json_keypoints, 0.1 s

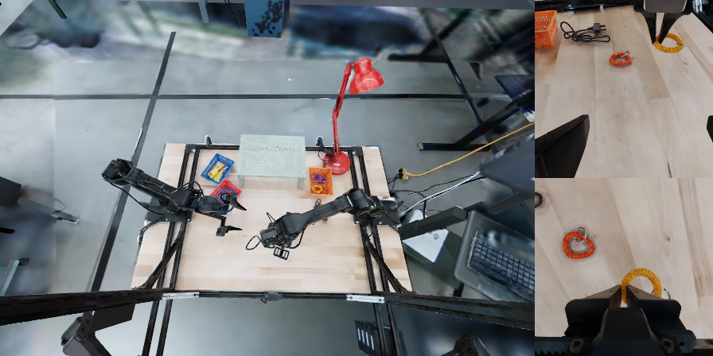R -143 -53 90, 0 -1 -100, -95 32 -1, 5. L -77 136 145, -13 -84 -53, -99 16 -1, 79. Camera -307 26 1043, 43 0 -90, 1 -100 0
{"right": {"points": [-143.4, -51.6, 209.7, -131.3, -56.8, 89.8, -154.7, -49.1, 89.7]}, "left": {"points": [-61.0, 236.4, 208.6, -125.7, 143.8, 144.5, -27.7, 128.1, 145.2]}}

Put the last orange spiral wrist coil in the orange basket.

{"right": {"points": [-142.9, -53.3, 211.1, -132.9, -57.4, 91.1, -151.9, -51.1, 91.0]}, "left": {"points": [-61.0, 236.4, 208.6, -125.7, 143.8, 144.6, -27.8, 128.0, 145.2]}}
